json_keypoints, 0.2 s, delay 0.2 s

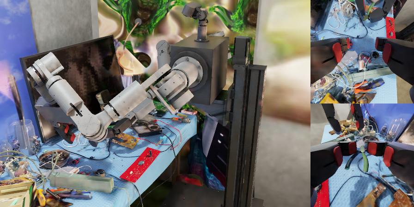R 424 198 131, 47 78 -40, 86 -52 0, 10. L 431 339 151, -3 -57 -82, -100 1 2, 106. Camera -420 1593 866, 35 -87 -34, -93 -37 0
{"right": {"points": [366.8, 104.4, 179.5, 410.9, 206.1, 131.1, 436.3, 190.7, 131.0]}, "left": {"points": [434.5, 407.8, 249.5, 368.6, 339.6, 152.8, 494.3, 338.1, 150.0]}}

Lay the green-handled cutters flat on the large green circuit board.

{"right": {"points": [377.1, 95.6, 191.9, 430.4, 191.6, 142.3, 447.6, 179.7, 142.2]}, "left": {"points": [434.4, 407.8, 249.5, 368.5, 339.6, 152.7, 494.3, 337.9, 150.0]}}
